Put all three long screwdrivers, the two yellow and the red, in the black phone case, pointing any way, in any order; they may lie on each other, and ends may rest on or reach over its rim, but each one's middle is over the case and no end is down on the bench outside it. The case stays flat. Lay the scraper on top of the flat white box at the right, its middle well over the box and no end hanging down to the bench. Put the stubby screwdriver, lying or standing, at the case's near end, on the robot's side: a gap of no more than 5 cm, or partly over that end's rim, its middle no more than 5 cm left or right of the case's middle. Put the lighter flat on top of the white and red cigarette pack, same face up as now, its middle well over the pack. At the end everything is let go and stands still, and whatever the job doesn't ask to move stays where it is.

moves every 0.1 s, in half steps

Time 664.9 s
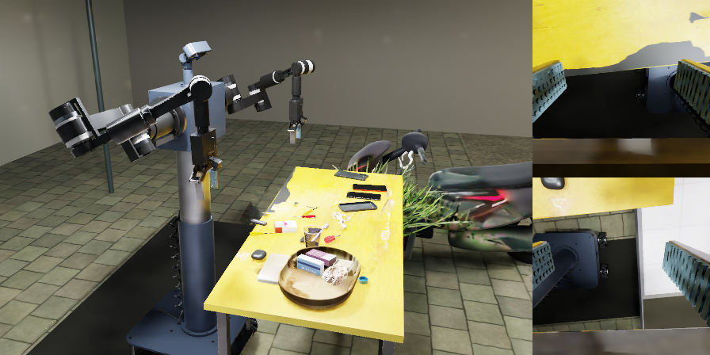C520 R450644600502600501464502407085 L534657800502600501464501407086

R508510521
R515522539500504500500
R526538569500506500493
R533548590500504500493
R539558605499504503489
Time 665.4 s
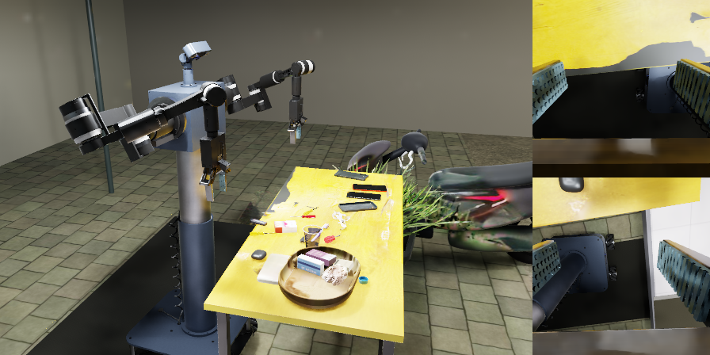C520 R457652617503600501459502409077 L534657800502600501464501407085

R542560613499506503495
R540562615499504503493
R542562614498504501495
R542562614500506500492
R541560611501504502500
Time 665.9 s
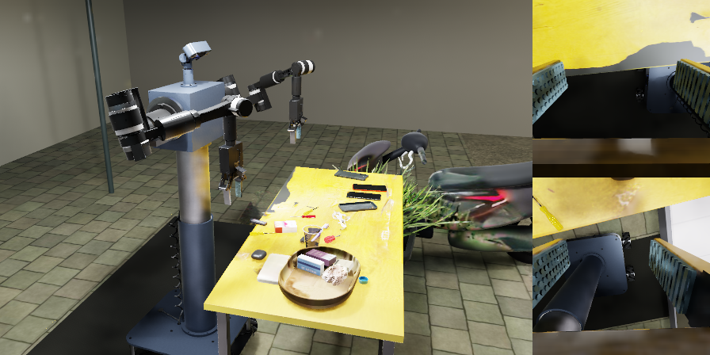C520 R469668647502600501452502412065 L534657800502600501464501407085

R540558609499504503492
R541558611498506501495
R539560611500504500492
R539560611501504502500
R541560611499506503492
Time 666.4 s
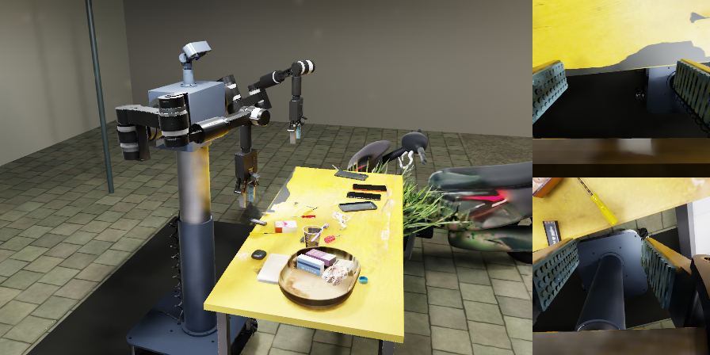C520 R480683676500600501446501416053 L534657800501600501464501407085

R542560613498506501500
R535560602500504500494
R531562589500504500500
R521552558
R511542536
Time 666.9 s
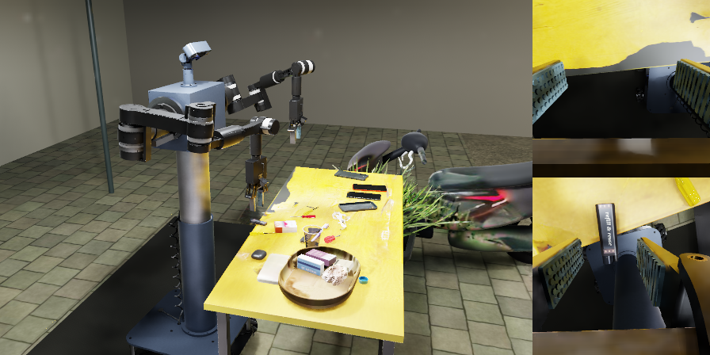C520 R488698699500600501442501418046 L534657800501600501464501407085

R507522512
R502506499
R502500495
R502500495
R502500495
R502500495
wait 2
R499522498500494500500
R501544497500490500500
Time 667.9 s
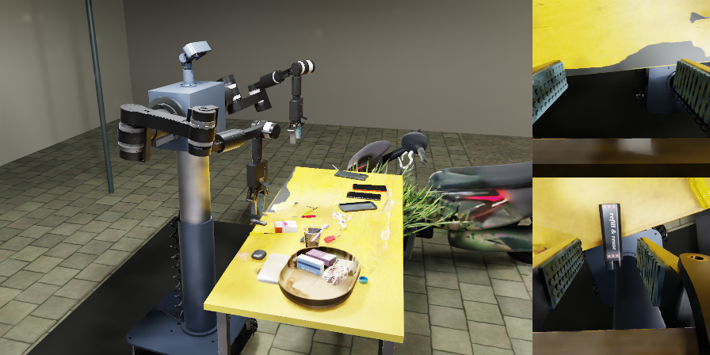C520 R489703699501600500445500417046 L534657800501600501464501407085

R500556500501492502494
R500558500499494503494
R498542501500496500495
R498526501
R498512501500500500473
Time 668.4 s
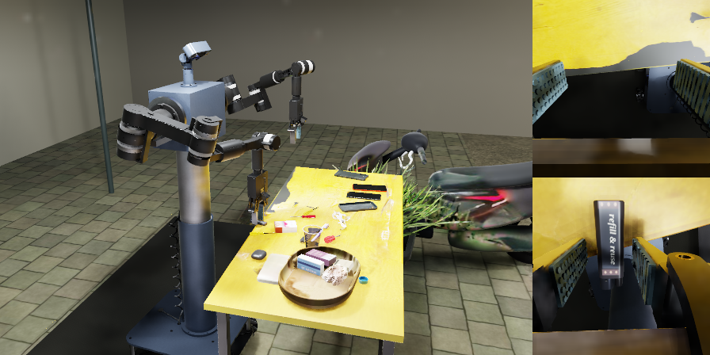C520 R489713699500600500448500414035 L534657800501600501464501407085

R500504500500500500473
R500502500500500500482
R499500498500500500491
R500500500500500500490
R500500500500500500491
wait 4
R500480500
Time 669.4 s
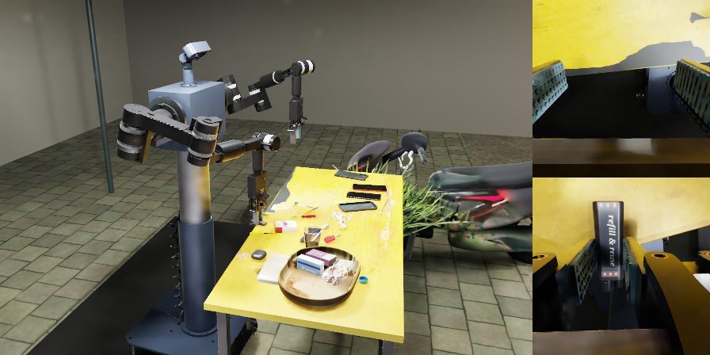C520 R489713699500600500448500414023 L534657800501600501464501407085

R500460500
R506444498
R511436494500498500490
R537452480500488500490
R563472468500480500490
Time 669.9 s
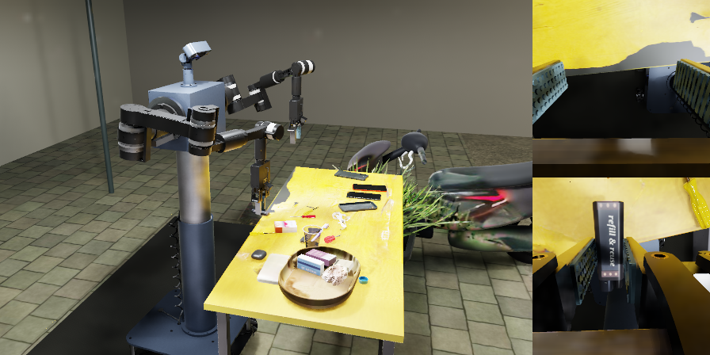C520 R494701697499600501454500411023 L534657800501600501464501407085

R577488459499478498490
R580498458499476498490
R580502458498476501490
R575502462500476500490
R556502473500484500490
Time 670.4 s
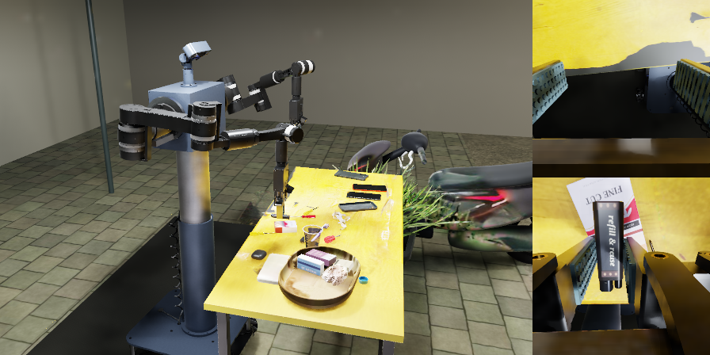C520 R514701685500600500476500403023 L534657800501600501464501407085

R541502478500490500490
R521500492
R506500498
hold
hold
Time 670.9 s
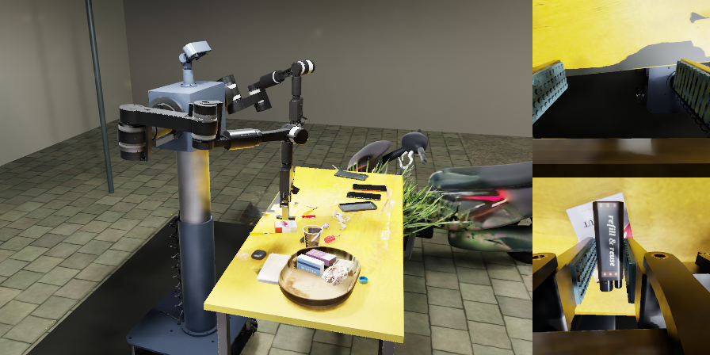C520 R517701684500600500479500402023 L534657800501600501464501407085

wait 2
R498514505500498500490
R497530510500496500490
R498532507
R499528503
R498516501500500500516
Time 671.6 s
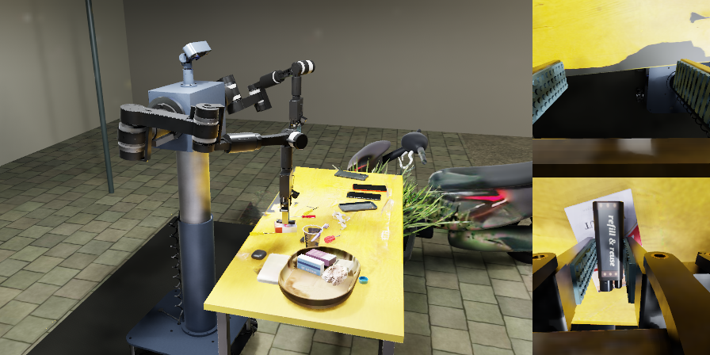C520 R518706685500600500481500402023 L534657800501600501464501407085

R498504501500500500516
R500500500500500500513
hold
hold
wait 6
R502478499500498500500
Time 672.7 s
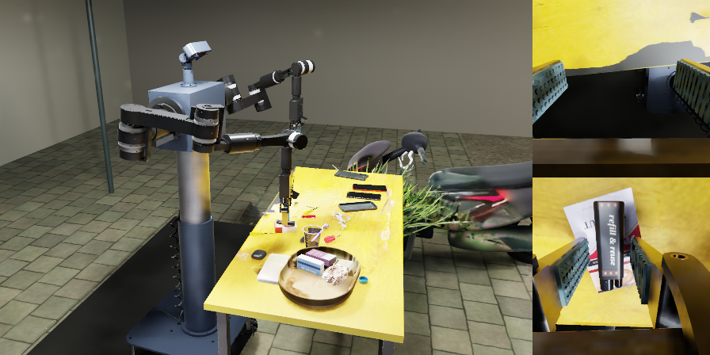C520 R517706685500600500481500402036 L534657800501600501464501407085

R502454499
R519456489503474497506
R532466477505452496506
R540484470507444495510
R545496471506438493508
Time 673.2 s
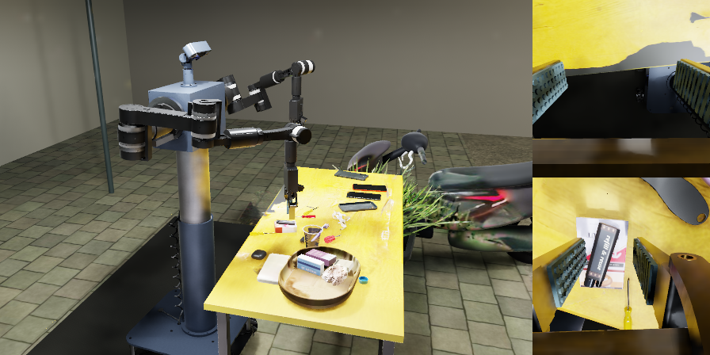C520 R524699681502600504519504402042 L534657800501600501464501407085

R546502468505438492511
R547502470507438491508
R547502470505438492511
R545502471505438490508
R540502475504442488510
